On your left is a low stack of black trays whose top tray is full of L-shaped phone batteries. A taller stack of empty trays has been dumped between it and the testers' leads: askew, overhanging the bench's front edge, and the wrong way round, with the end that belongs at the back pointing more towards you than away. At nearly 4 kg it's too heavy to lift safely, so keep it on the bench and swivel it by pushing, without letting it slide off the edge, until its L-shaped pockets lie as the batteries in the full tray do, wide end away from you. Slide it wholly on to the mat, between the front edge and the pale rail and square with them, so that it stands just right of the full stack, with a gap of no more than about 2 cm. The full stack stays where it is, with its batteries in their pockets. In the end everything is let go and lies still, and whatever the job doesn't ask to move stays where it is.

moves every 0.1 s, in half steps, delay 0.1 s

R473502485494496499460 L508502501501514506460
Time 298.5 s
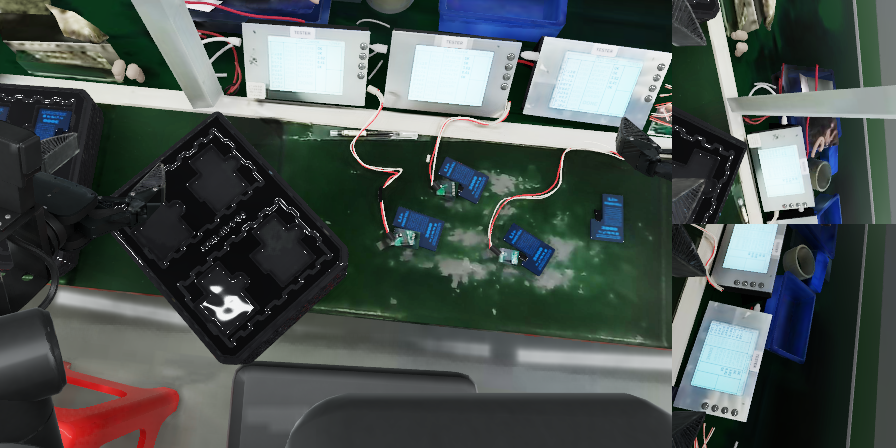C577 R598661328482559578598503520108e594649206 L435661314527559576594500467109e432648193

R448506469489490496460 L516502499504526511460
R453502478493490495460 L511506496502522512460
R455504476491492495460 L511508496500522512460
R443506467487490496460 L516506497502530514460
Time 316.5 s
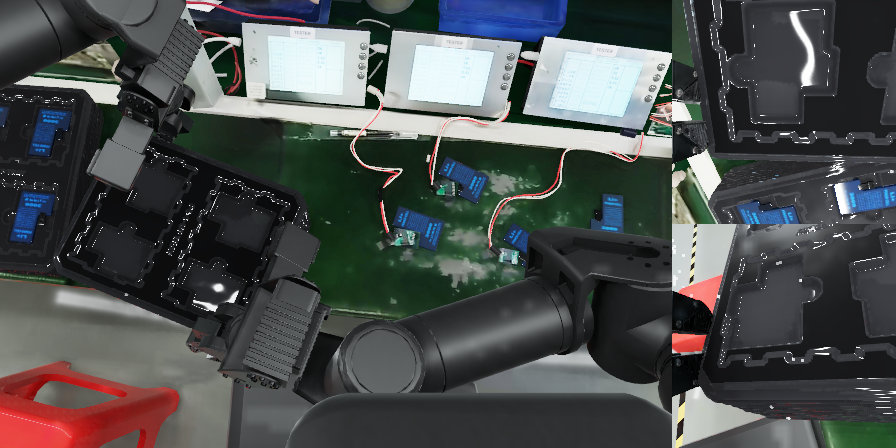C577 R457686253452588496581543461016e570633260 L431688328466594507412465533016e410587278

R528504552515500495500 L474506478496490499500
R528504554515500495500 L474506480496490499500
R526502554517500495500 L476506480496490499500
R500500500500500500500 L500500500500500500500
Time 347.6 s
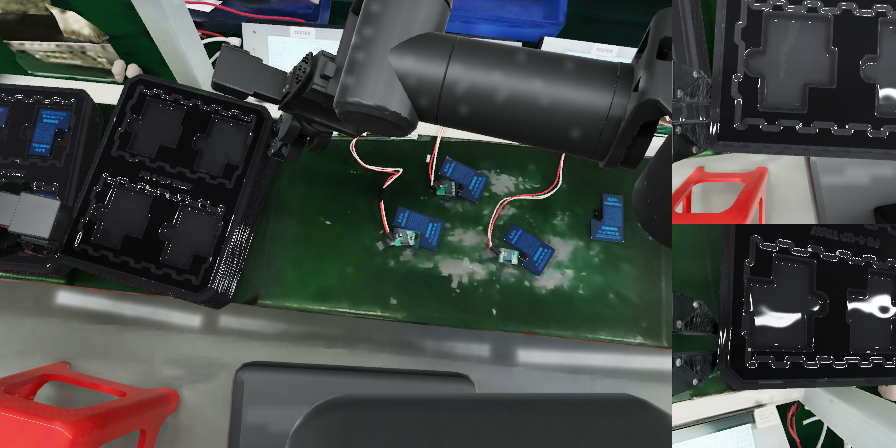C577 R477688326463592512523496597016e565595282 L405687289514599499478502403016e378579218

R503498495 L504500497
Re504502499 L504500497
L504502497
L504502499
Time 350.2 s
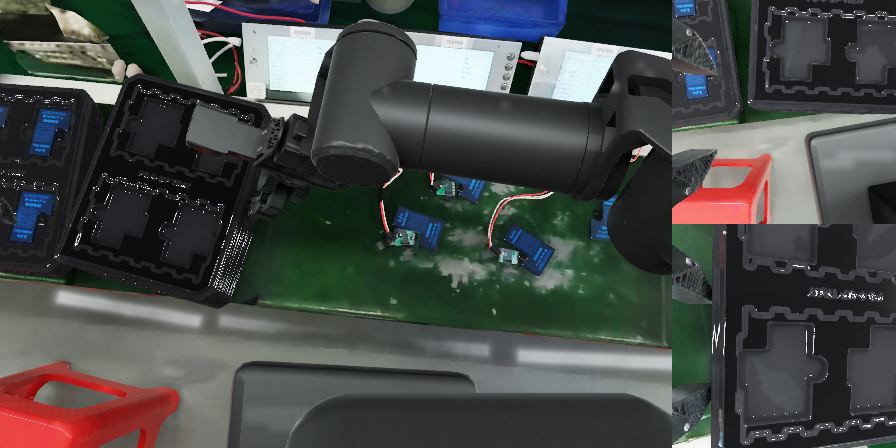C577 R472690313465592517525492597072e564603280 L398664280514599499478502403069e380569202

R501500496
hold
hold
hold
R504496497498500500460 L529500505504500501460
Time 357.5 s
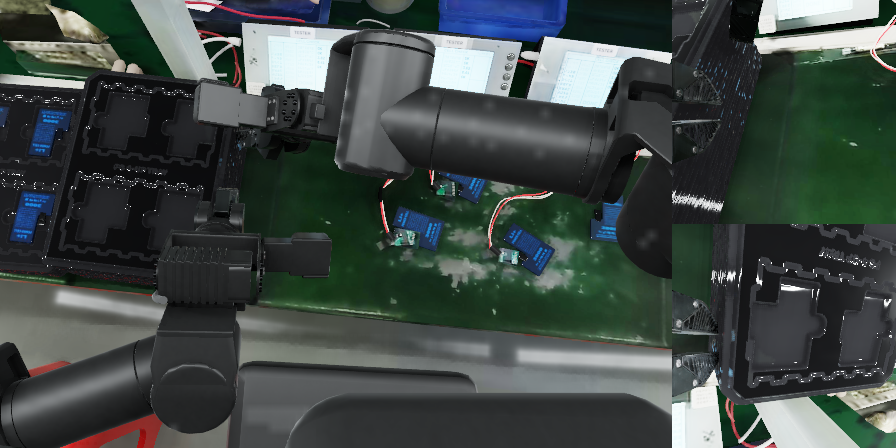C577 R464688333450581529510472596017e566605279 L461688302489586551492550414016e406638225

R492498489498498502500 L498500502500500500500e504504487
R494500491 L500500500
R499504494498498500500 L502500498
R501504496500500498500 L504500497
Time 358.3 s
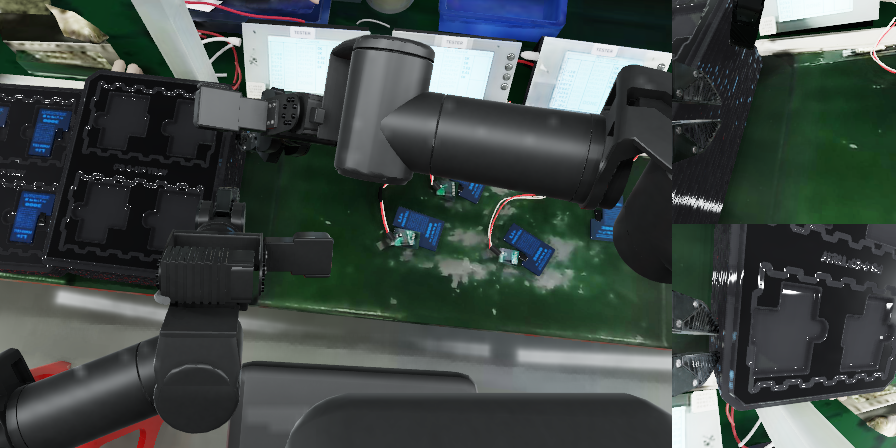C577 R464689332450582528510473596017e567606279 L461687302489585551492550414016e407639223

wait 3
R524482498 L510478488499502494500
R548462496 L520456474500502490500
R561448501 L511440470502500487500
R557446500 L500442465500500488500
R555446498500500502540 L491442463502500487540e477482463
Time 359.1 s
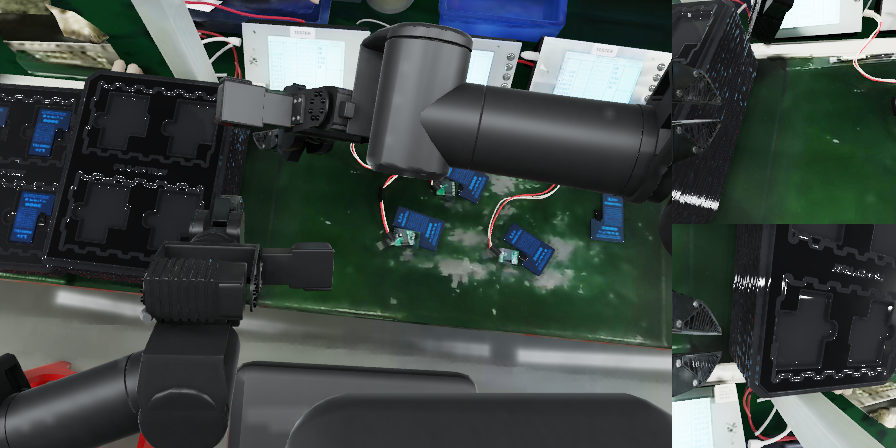C577 R473682330450582528509473596017e576603279 L464679297495586550495550414016e406638222

R555446500500500502540 L491446459502500487540e476480456
R543458502500500500540 L491466463498500490540
R529472501502500500540e529496493 L493480475499500494540
R518480499500500500540e519502493 L495488483500500498540
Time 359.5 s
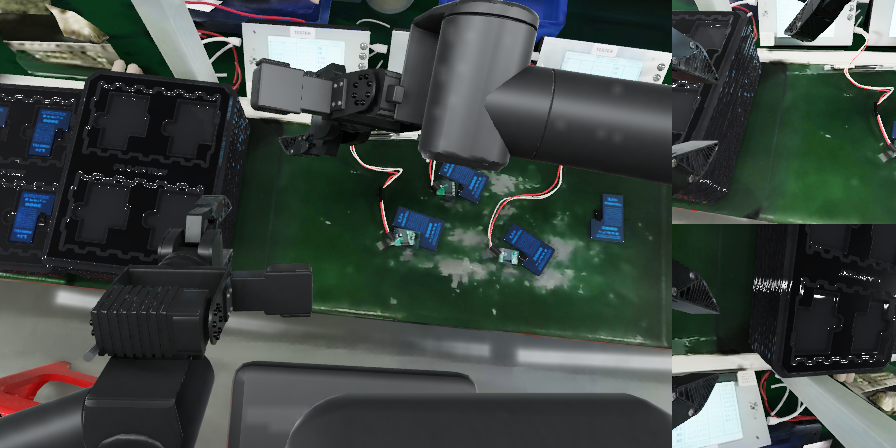C577 R482673330449582528509473596061e586598278 L463671289502586550499550414061e401634216

R514486498500500500540 L496490487502500498540e497496474
R510490500500500500528 L498492488502500498527e499496472
R510490500500500500515 L498494488500500498515
R510490500500500500506 L498492490500500498505
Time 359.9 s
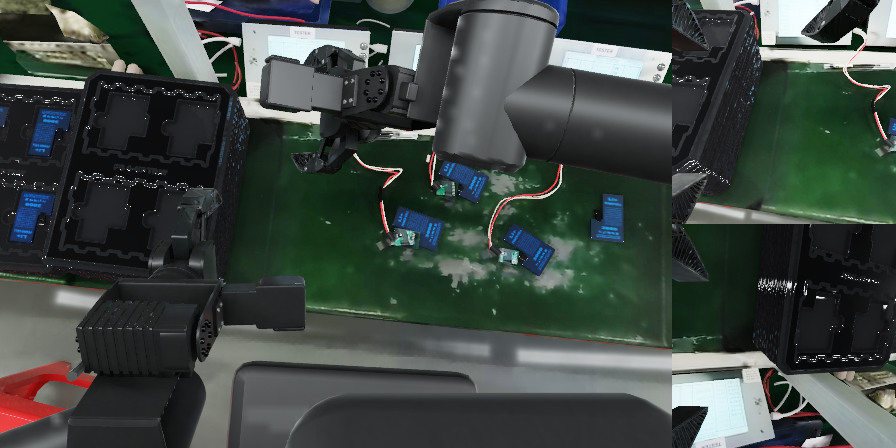C577 R484671329449582528509473596105e589598277 L462669286503586551499551414105e400632212

R510490500 L496492491
R510490500 L497492492500500498500
R508492501 L499496496
R504496501 L498496500e501500486
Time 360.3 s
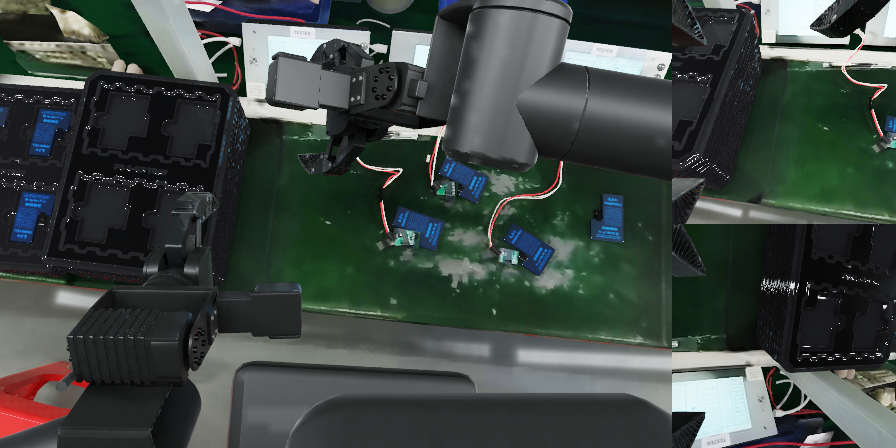C577 R486669329449582528509473596108e591597277 L462668285504586550500550413108e399631211

L498498500e503502485
hold
hold
hold
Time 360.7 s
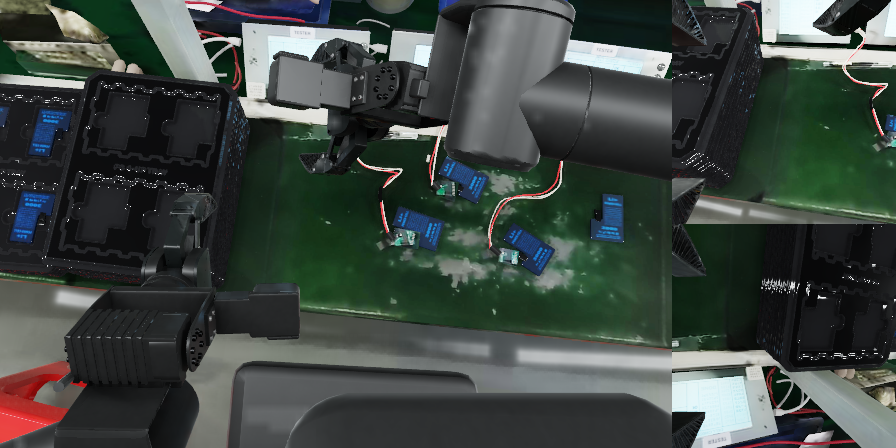C577 R486669329449582528509473596108e591597277 L461668284504587550500550413108e399631209

hold
hold
hold
hold
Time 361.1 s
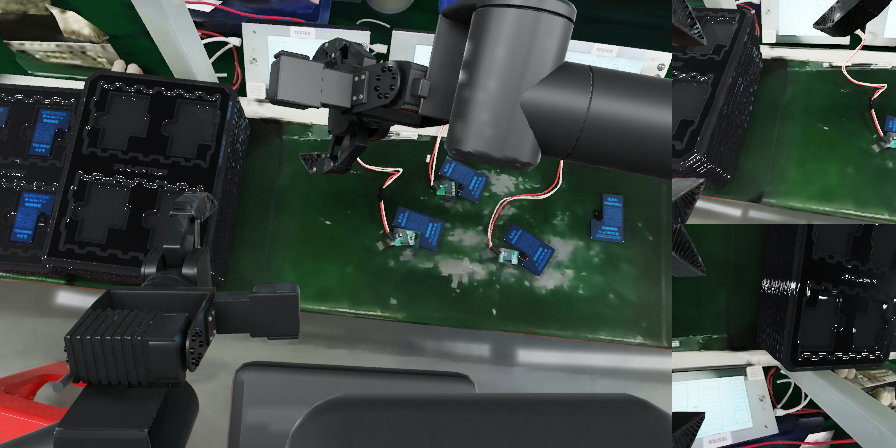C577 R487669329449582528509473596108e591596277 L461668284504586550500550413108e399631209

hold
hold
hold
hold
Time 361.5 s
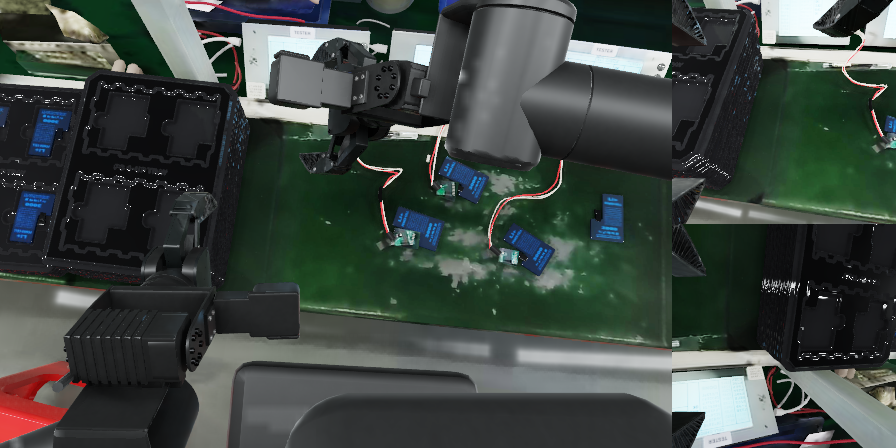C577 R487669329449582528509473596108e591596277 L461668285504586550500550414108e399631209

hold
hold
hold
hold
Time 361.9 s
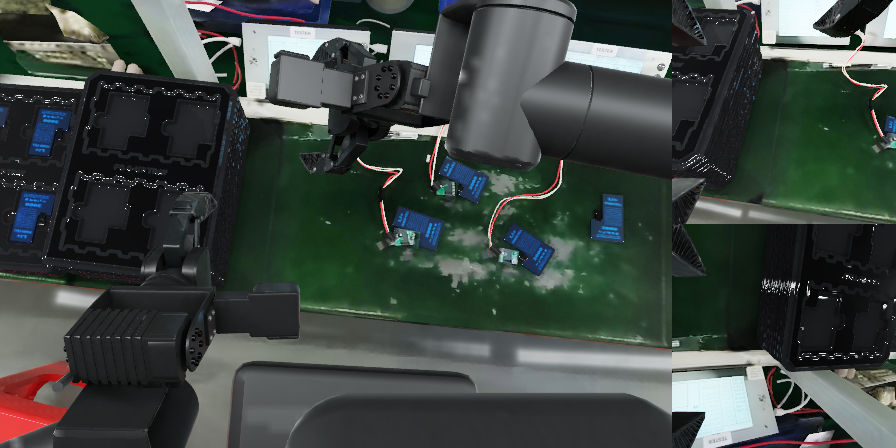C577 R487669329449582528509473596108e591596277 L461668285504586550500550414108e399631209

done
